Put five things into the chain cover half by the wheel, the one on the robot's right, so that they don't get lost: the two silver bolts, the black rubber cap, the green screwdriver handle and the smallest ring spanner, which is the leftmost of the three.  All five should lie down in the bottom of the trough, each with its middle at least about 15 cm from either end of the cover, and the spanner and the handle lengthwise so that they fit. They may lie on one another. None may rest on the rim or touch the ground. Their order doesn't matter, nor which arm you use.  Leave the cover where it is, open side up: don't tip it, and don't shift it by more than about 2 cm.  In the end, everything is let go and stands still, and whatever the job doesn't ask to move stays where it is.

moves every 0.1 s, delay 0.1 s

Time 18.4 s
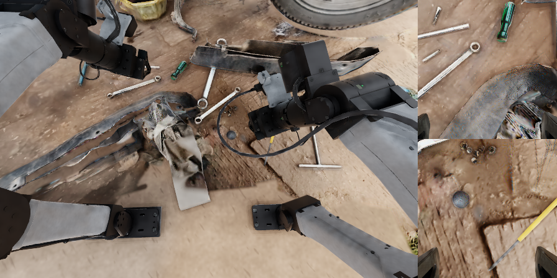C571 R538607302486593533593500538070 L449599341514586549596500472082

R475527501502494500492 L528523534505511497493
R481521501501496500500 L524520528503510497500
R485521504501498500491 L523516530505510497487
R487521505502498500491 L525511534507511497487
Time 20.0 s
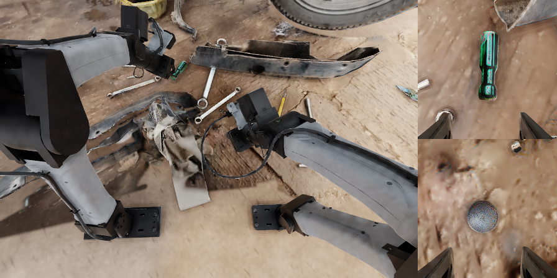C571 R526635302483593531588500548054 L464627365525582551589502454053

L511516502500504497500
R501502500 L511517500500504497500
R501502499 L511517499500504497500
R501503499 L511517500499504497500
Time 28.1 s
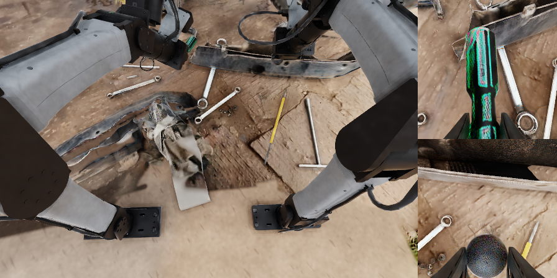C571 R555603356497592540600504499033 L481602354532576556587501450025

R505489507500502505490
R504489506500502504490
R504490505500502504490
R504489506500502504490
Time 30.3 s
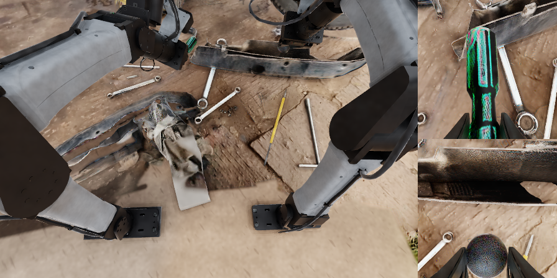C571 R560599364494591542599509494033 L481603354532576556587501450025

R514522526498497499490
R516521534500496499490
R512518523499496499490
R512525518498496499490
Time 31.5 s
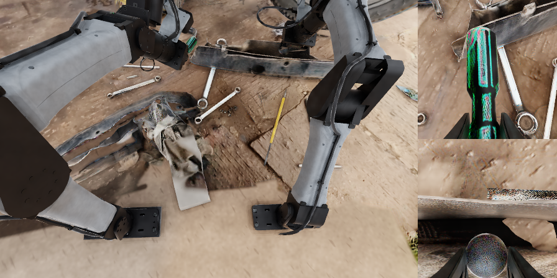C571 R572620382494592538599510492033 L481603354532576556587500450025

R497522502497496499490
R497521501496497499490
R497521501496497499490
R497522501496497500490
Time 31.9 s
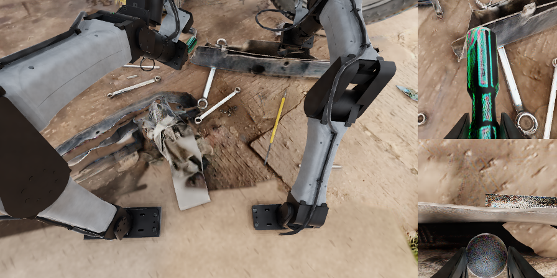C571 R572624384494593537599510492033 L481603354532576556587500450025

R496520498496497500490
R496518499496497500490
R497518500496497500490
R497520500496497500490
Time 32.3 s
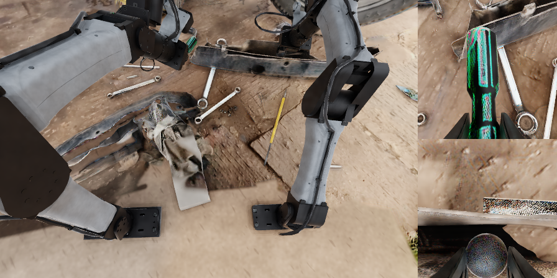C571 R572626385494593536599510492033 L481602354532576556587500450025

R496520497495497500490
R496516495496497500490
R496512497497497499490
R496511497497497499490
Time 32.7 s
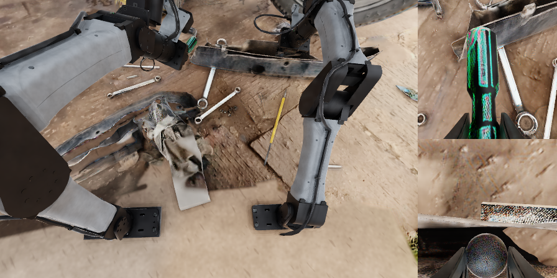C571 R572628385493594534599510492033 L481602354532576556587501450025

R496511497497497499514
R496511497497497499510
R497511498498497499507
R499509498498498500500
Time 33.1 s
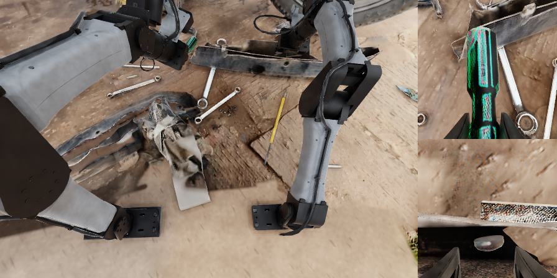C571 R572629384493594533599510493043 L481602354532576556587501450024

R500507498
R499506499
R499505499
hold
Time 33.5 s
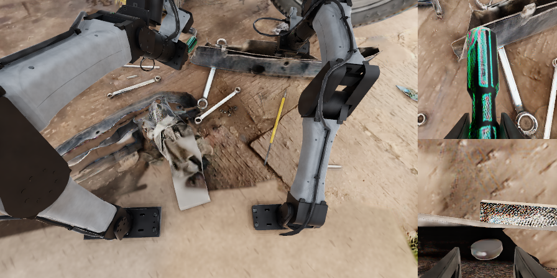C571 R572631384493594532599509494043 L481602354532576556587501450024

hold
hold
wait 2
R499490498502500500500 L511500501507502496490
R499480496503500500500 L521501502514503493490
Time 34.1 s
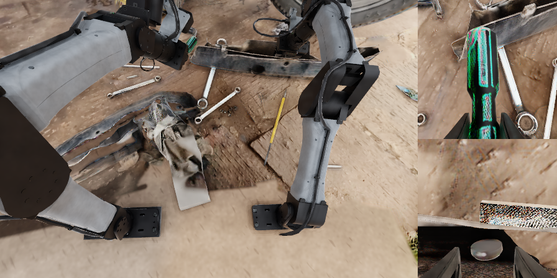C571 R572631384493594532599509494043 L481602354532576557587501450024

R500464493505500499500 L528503500519504491490
R501439495510500499500 L533494500522505489490
R501431499513500499500 L527477505522503489490
R500423495514500500500 L524466509524502488490
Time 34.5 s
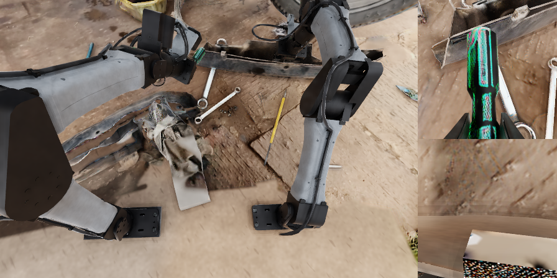C571 R571630381492595529599510494043 L489612353539567563584502445024

R498425488512501502500 L522465509525502488490
R497432484510501504500 L523471504523502488490
R488434484510501506500 L524475503522503488490
R481437483508502508500 L525476504522503488490
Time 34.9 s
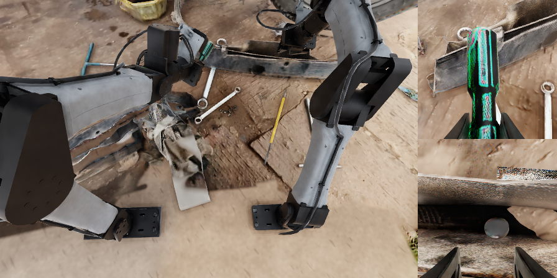C571 R569618377490593534599512496043 L495609354545553572582505444024

R476440482506503509500 L524480504521502488490
R471440483506504510500 L524488503520502489490
R465441482505503510500 L523496501518502489490
R463439483506503510500 L521498501517502490490
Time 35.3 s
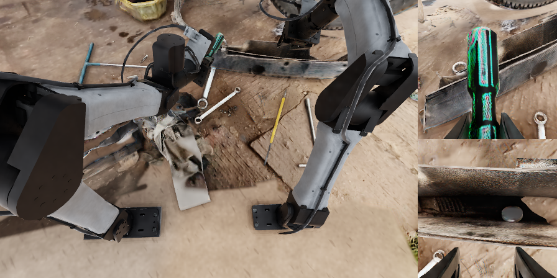C571 R564609373484592535598519495043 L502605355553534578580509441024

R462436483506503511505 L520494501518502489490
R464432483507504511505 L520491501520502489490
R466431483508505511500 L519490500519502489490
R465431481508505511500 L520491499520502489490
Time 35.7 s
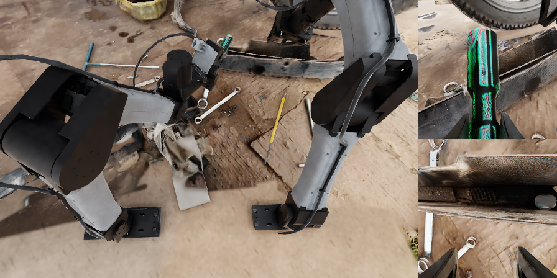C571 R553602370476591534596528494048 L509607356558517580579512440024

R466432481507504511500 L520490499520502488490
R470437483508504510500 L518488499519501489490
R474442484507504509500 L521480501518501490490
R479453483504504508500 L522472503517500490490
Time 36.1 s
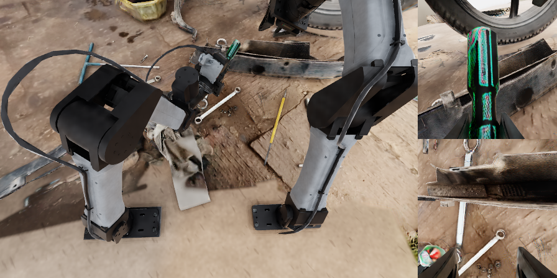C571 R543591367469588537593536493048 L516611356562502578577515438024

R482455486505503507500 L520470505515499491490
R487463489505503505500 L516477504510498494490
R492474491503503504500 L510485504506497496490
R496477493503502503500 L507490505503496498490
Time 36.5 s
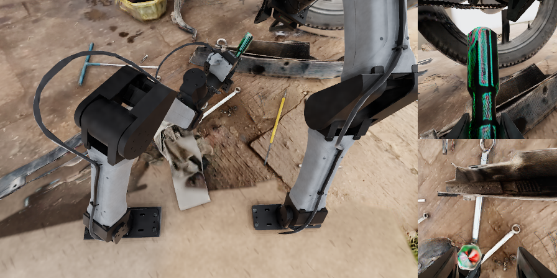C571 R538584364465586538591540492048 L523604356565488575576517437024

R498477495504502502500 L505493506502496498490
R498477496505502502500 L506496505501496499490
R498484497504502502500 L506498505500496500490
R498486497503501502500 L507500505499496500490
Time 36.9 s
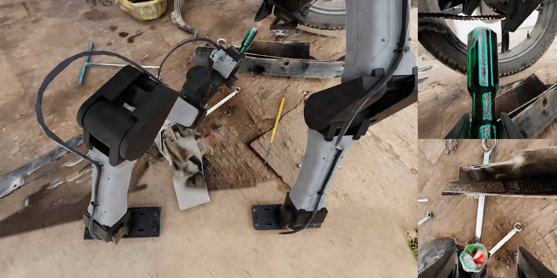C571 R538582364465585538591541491048 L526600357565484574576518437024

R498485498504501501500 L505503506498496501490
R498481499506500501500 L502506506498495501490
R499482500506500500500 L499509506497495501490
R500485500505500500500 L499510505497495502490
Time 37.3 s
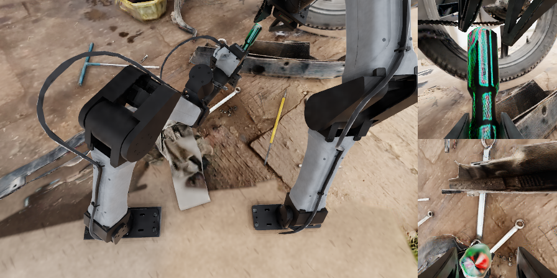C571 R537582363464585538590542490048 L527598357565483574576518438024

R500492503504500500500 L499510505497496502490
R500499504 L500510504497496502490
R500502504 L500508504497497501490
R500504502 L500506503
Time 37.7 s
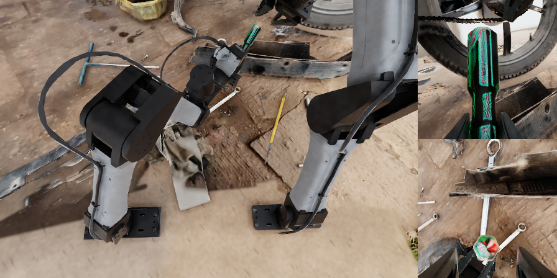C571 R537578363464583542590543492048 L527599357563484576578518439024

R501505500 L499502502
R501504499
R501502500
hold
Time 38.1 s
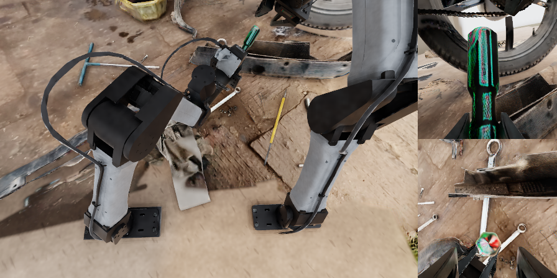C571 R537579363464583542590543491048 L527601358562486577578517440024

hold
R498505500
R495510499
R493515499
R491514502
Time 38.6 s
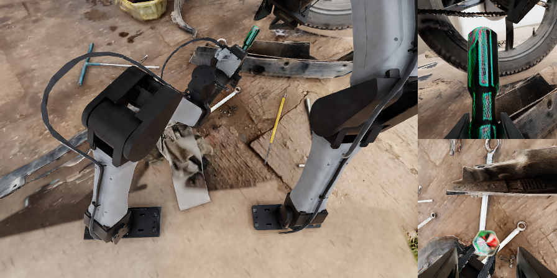C571 R537581362464584540590543491048 L527601358562486577578517440024

R493511505
R495509507503501500500
R497507506503501499500
R498504506
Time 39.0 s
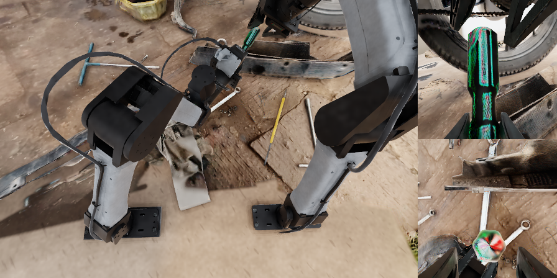C571 R534586361463584540590543492048 L527601358562486577578517440024

R499505503
R499505502
R499508501
R498508502
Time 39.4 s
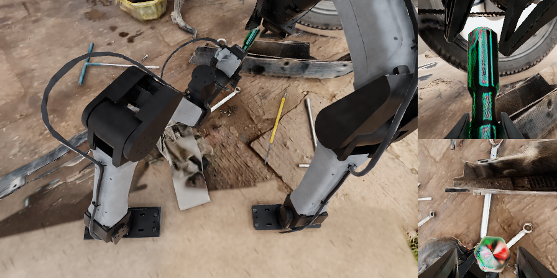C571 R532587362462583540590544493048 L527601358562486577578517440024

R500506502501502499496
R502503503
R503501502
R503500502
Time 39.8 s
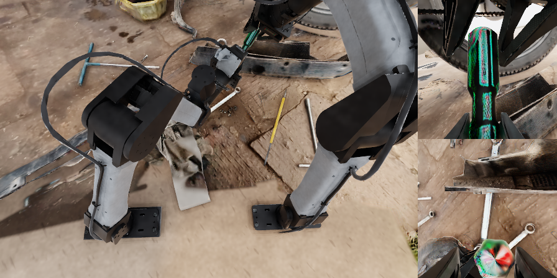C571 R531589362462583541589544493045 L527601358562486577578517440024

R504500501
R504501501
R504502501
R503502500
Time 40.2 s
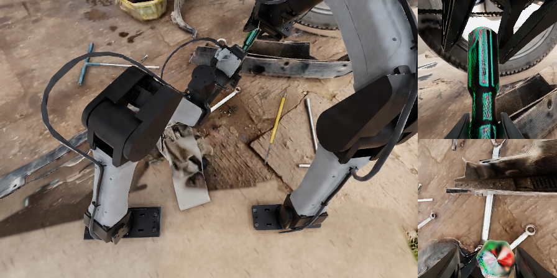C571 R531588362462583541589544493045 L527601358562486577578517440024

R502502500499501498467
R501501500500500499467
R500500500500500500483
R498499499500499501491 L502501499
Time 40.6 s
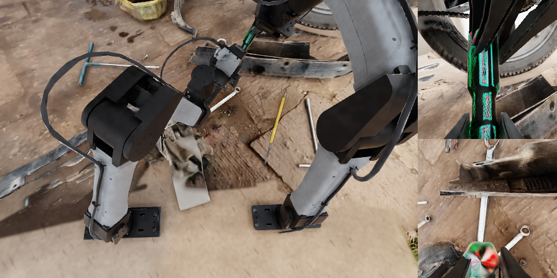C571 R533589363465584542590542491021 L527600358561485578579517441024

R498499499499499501491 L502501499
R498499499499499501491 L502501499
R498499499 L502501499
R498499499 L502501499
R498499499 L502501499
R498499499 L502501499
R498500499 L502502499
R498501499 L501503498
R497502499 L501504498
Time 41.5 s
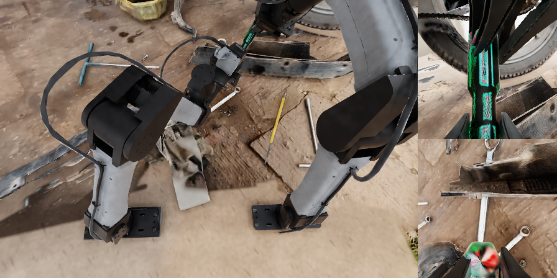C571 R533588363466584543590542491021 L527599359561484578579517441024

R497503499 L501505498
R497503499 L501505498
R497504499 L500505499
R497504499 L500506499
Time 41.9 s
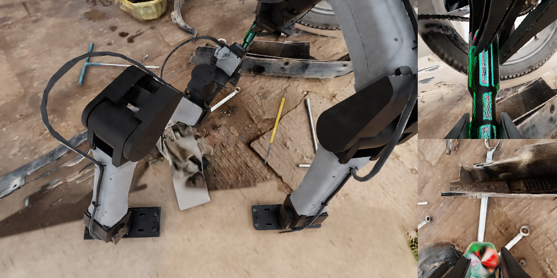C571 R533588363466584543590542491021 L527599358561484578579517441024

R497504499 L500506499
R497504500 L500505499
R497504500 L500505499499501501521
R497503500 L500505499499500501521
R499503500 L500504499499500501515
R504504503501502497490
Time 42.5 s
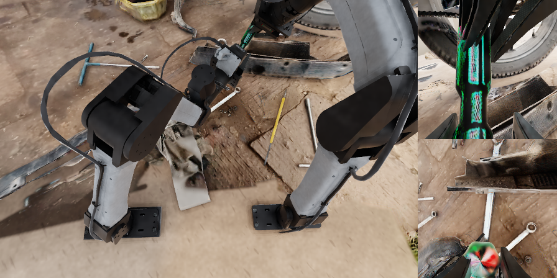C571 R531588361461583540589545493021 L527600358562486577578517440044

R507505504501502496490 L499498500
R507505504501502496490 L499498500
R507505504501502496490 L499498500
R507505504501502496490 L499498501
R506504504501502497490 L490506492
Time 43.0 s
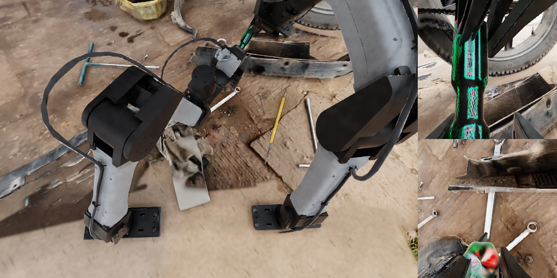C571 R531588361462583540589545492021 L527601358562486577578517440044

R504504503 L481515484
R502503503 L481513485
R501500503 L475501489502495494500
R500498502 L471493492501491490500
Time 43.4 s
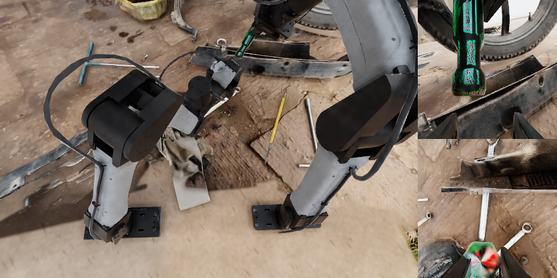C571 R532589362464584541590543491021 L524609353563492578578517439044

R513499505500507501490 L463493495496485487500
R526501508499515502490 L459487501494481484500
R537503511497521503490 L458477506493478481500
R546503512497526503490 L457468508494476479500
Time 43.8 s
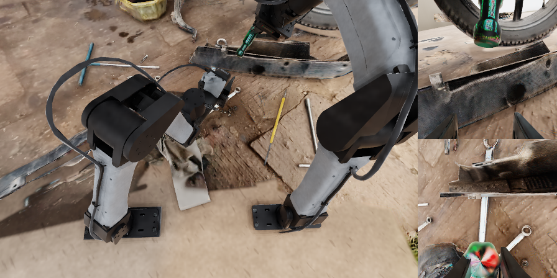C571 R535590363466584542589543486021 L516616349554498584584508446044

R548500514498527504490 L456466508494476478500
R546501513497528504490 L456474507492476479500
R544502512497528504490 L456484506489476481500
R545503513497528504490 L456489505487476482500
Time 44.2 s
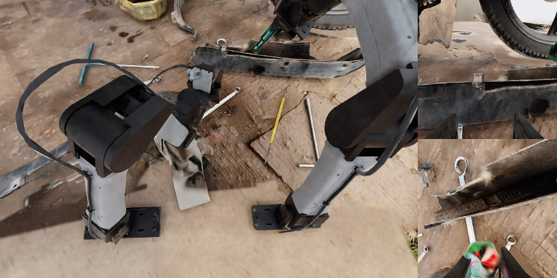C571 R551591367477585548580545459021 L504611350533499595594488468044

R546502515497528504490 L456491505487476482500
R547499516498528504490 L455492504487476482500
R547497515498528503490 L455495503486475483500
R546497511497529503490 L454498502485475483500
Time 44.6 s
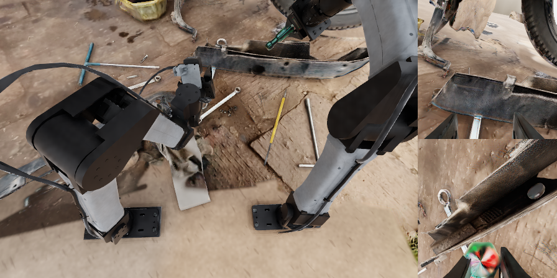C571 R563594372486585550567546441021 L495610350517507598595473486044

R543500507496529504490 L452499502485475484500
R540504503494529504490 L451499502485475484500
R538516500493528504490 L452499501486475484500
R536525500493528504490 L454497502486475484500
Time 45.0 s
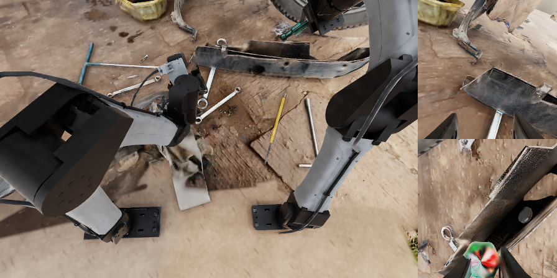C571 R575594377497585552547547426021 L484611350499522597591460511044

R526522496493520503490 L466492503492480488500
R517529499492513502490 L466491503492481488500
R510536502491508502490 L464492502491480488500
R506528502493505501490 L469489503493482490500
